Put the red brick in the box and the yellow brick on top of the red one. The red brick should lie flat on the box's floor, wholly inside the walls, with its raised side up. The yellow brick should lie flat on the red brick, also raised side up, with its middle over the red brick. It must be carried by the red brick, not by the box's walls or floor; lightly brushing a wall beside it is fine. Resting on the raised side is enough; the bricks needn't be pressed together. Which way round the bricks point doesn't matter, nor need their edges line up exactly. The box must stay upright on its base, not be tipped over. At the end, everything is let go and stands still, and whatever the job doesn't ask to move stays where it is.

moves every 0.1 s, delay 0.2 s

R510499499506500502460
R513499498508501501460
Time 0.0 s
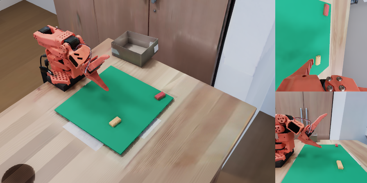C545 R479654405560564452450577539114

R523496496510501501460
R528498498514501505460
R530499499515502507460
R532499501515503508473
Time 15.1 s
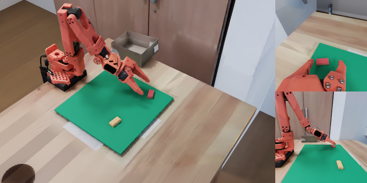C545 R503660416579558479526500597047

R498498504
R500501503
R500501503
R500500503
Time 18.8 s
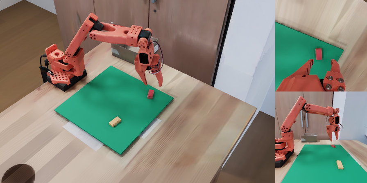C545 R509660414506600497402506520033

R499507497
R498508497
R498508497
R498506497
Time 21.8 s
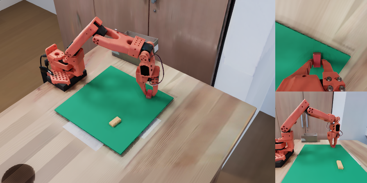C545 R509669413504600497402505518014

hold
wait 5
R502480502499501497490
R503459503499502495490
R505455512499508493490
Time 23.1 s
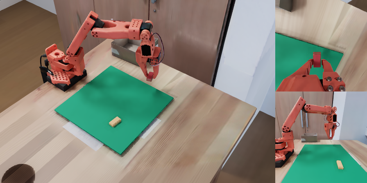C545 R509656421507600497406507533014

R503493525502516495490
R501493526503517495490
R497495525503517498490
R494495524503517500490
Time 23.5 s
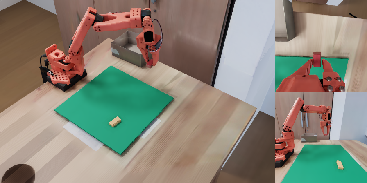C545 R509654434508600498420507559014

R492495523502516500490
R495496513501509499490
R495496511501508499490
R496496513502511499490
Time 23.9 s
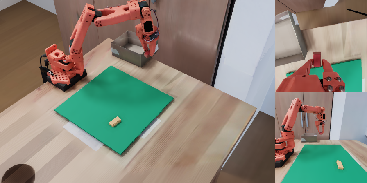C545 R508654444508600499433506574014

R496496514502509499490
R498496507501506499490
R497496505501505499490
R497496506501506499490
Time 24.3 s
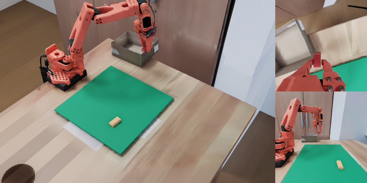C545 R506653449507600500443504582014

R498496507501505498490
R498496505501505499490
R498496505501505499490
R497496505501505499490
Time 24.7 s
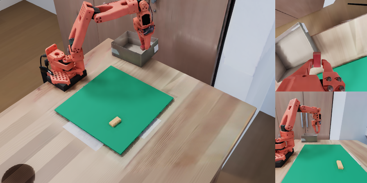C545 R505653452507600500450503587014

R498496504501505499490
R500495502501503498490
R500495500
R501496499
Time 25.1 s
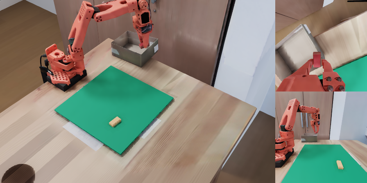C545 R504653454507600500455503589014

R501496499
R501496499
R501495499
R500497499
R500499498
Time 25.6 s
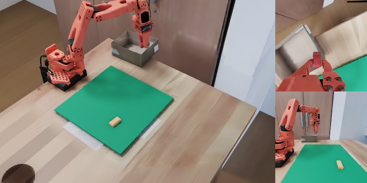C545 R504653454508600501455503589014

hold
hold
hold
hold
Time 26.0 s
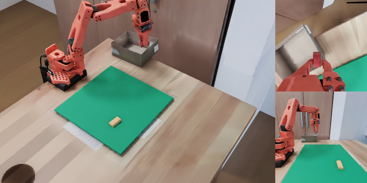C545 R504652454509600501455503589014

R493501512499493501490
R486503524499487503490
R484512527498485504490
R485521522498488504490
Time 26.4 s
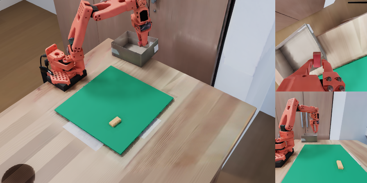C545 R501653458507600501448503585014

R489519516498491503490
R494519507498495503490
R498521502498499503490
R497521501498499503490
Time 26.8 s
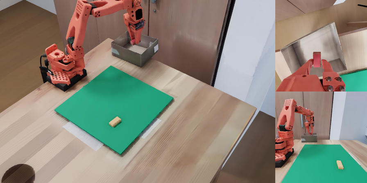C545 R497659464503600499438502578014

R498513501
R498511500
R499511501
R498511500
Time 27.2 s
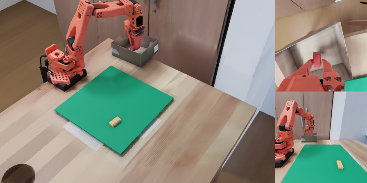C545 R496664464501600498438502578014

R499510500
R499507501
R499507501
R499508501
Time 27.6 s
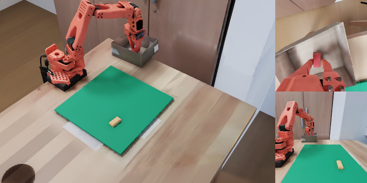C545 R496667464501600498437502578014

R498509500
R499506501
R499504501
R499502501
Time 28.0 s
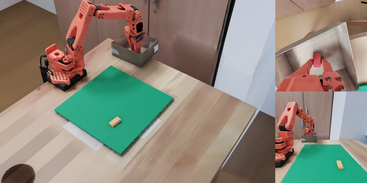C545 R496670464501600498437502578014

R499502501
R499502501
R499502501
R499502501
R499502501
hold
R500501500500500501519
R500501500500500501519
R500500500500500500515
R502499498500501500505
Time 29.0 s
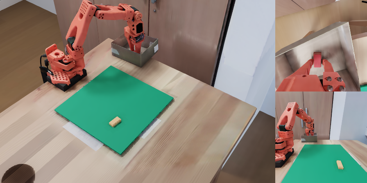C545 R495671465500600497435502576028

R502499498
R501499498
hold
R501487500501500499500
R501474504502499496500
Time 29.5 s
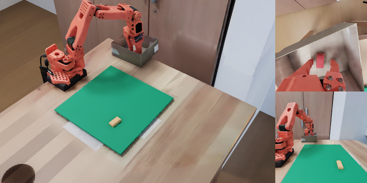C545 R495671465500600497436502577032

R503462502504499494500
R504454498504499493500
R511459482503498494500
R517467469501496495500
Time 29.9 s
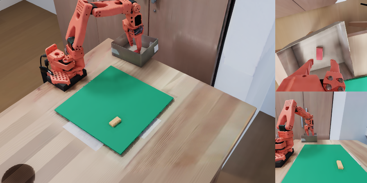C545 R496658465504600500436503577032

R516483466500497497500
R513494468499497497500
R510499468499497499500
R507499467499497499500
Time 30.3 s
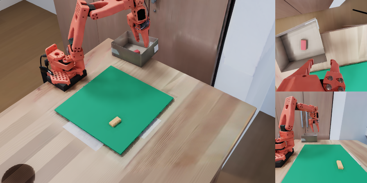C545 R502651451508600500433505574032

R505500467498497500500
R504500466
R501500466499498500500
R499501466
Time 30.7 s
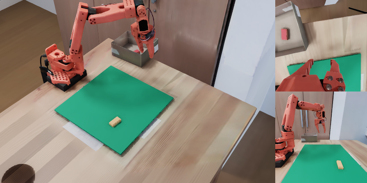C545 R505651436507600499431506572032

R498502466499499500500
R495502467499499501500
R493502467
R492502467499499500500
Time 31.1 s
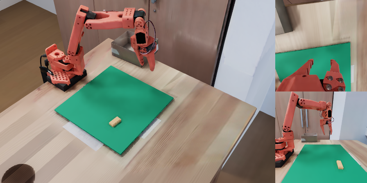C545 R504651423507600497429507571032

R488504469499499502500
R486505470500498502500
R485507470500499502500
R491505483
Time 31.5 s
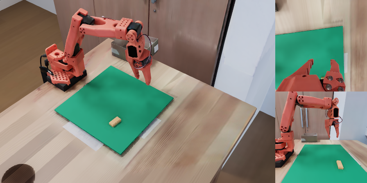C545 R500653408506600496428507569032

R489503485500499502500
R484503477
R479504472
R479505476
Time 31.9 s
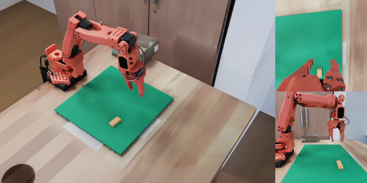C545 R494654398504600496428506569032

R479505478500499501500
R482504483
R489503489
R493507494
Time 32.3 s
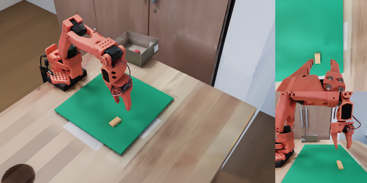C545 R486656388503600496428505569032

R495510496500499501500
R495511498
R497509498
R498506500
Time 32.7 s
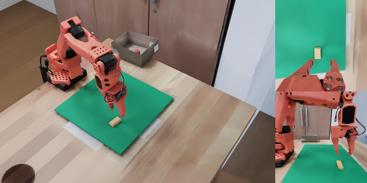C545 R484659386503600496428505569032

R499506501
R499507501
R499507501
R500507501
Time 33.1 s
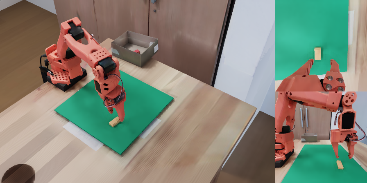C545 R483662385503600496427505569032

R500506501
R500503501
hold
hold
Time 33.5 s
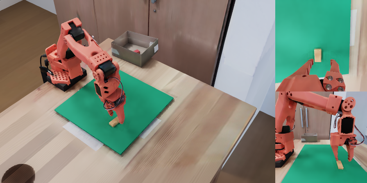C545 R483664385503600496428505569032

hold
R501505503
R502508503
R502508504
R501507504
R501504503
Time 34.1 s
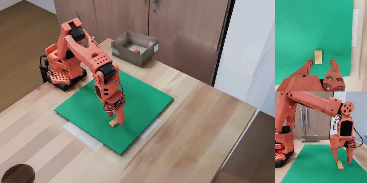C545 R483666385503600496427504569032

R501504502
R502506501
R502507502
R501504502500499500468
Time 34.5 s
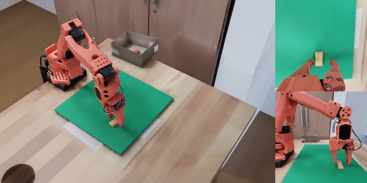C545 R483668386502600496427504569032

R501501502500499500468
R502500502500499500480
R502500501500499500487
R502500501500499500487
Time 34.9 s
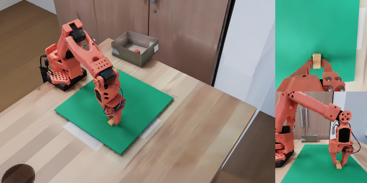C545 R482670386502600497427504569014

R502499501500500500487
R502500501
hold
hold
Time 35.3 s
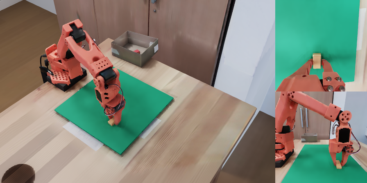C545 R483670386502600497427504568014

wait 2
R502479501499499499490
R504459501
R517455508497493497490
R526463519497488497490
R526480526499487498490
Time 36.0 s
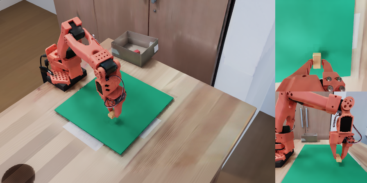C545 R485659389501600498424502565014

R523493526499488499490
R519499525500489500490
R517497526500489500490
R516496528500489499490
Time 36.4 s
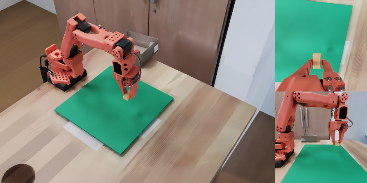C545 R494655399502600497414503551014

R516497527499489499490
R513498528500489499490
R512497531500488499490
R510497530500489499490
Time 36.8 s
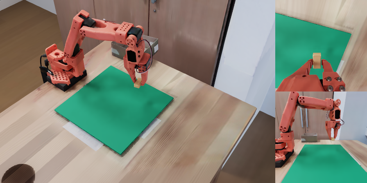C545 R501654411503600498407504536014

R508497531500489499490
R506497532500488499490
R505497531500489499490
R503497531500489499490
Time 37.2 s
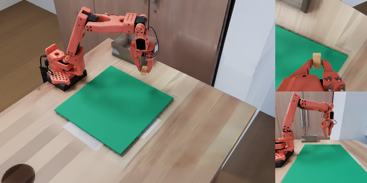C545 R505654426503600498401504516014

R501498531500489499490
R500498527500491500490
R500497518500494499490
R499497515500495499490
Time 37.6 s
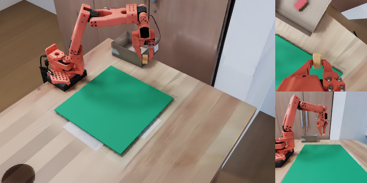C545 R506654439504600499400504501014

R499497513500495499490
R499498512500495499490
R499498509500497499490
R499497508500497499490
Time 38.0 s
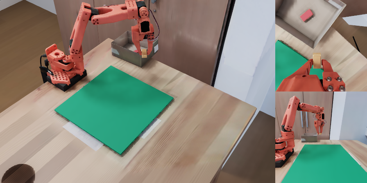C545 R505654445504600499400504493014

R500497507
R500497507500498499490
R500498507500497499490
R499498506
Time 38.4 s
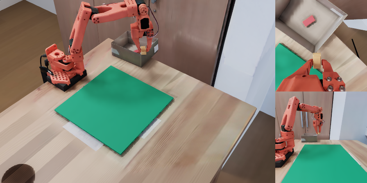C545 R504653448504600499401504489014

R500498503
R500498501
hold
R501498500
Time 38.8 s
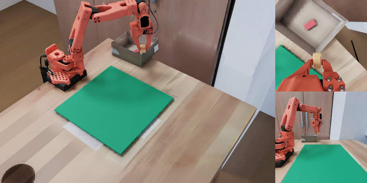C545 R504653450504600499401504488014

R501498499
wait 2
R496501513500493500490
R491504526500487500490
R487506532500484500490
R486507529499485501490
R491504520500490501490
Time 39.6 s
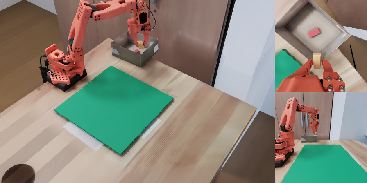C545 R501655459503600499404502473014

R494510512500494500490
R496516508500495500490
R494516506499496501490
R496514503
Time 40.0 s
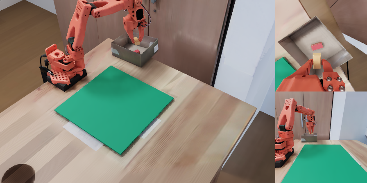C545 R498658465504600500407504462014

R498513501
R499511499
R499510499
R499507500
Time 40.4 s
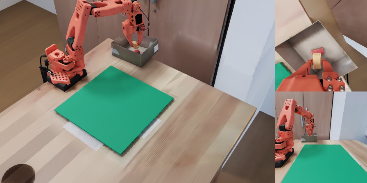C545 R497662466504600500408504461014

R499507500
R499508500
R498510499
R498507499
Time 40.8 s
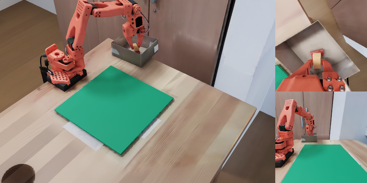C545 R498664466504600500408504461014

R499504499
R499502500
R499502500
hold
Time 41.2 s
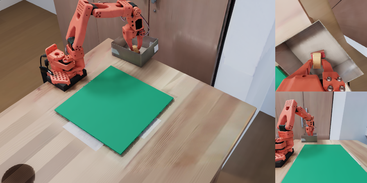C545 R497666466503600500408503461014

hold
R499503501
R498504501500499500490
R498505500
R499504500
R500502500
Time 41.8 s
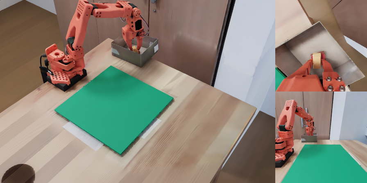C545 R497667466504600500408503460014

hold
R499501500500499500519
R499501500500499500519
R500500500500500500516
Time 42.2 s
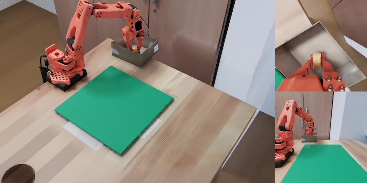C545 R497668466504600500408503460015

hold
hold
hold
hold
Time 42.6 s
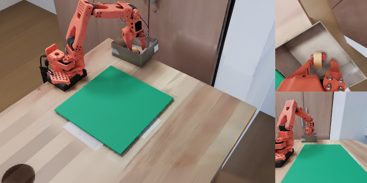C545 R497668466504600500408503460032

R498489499
R495478498501500499500
R500464493502503496500
R505456488503506495500
R507462475504512494500
R508470462504517493500
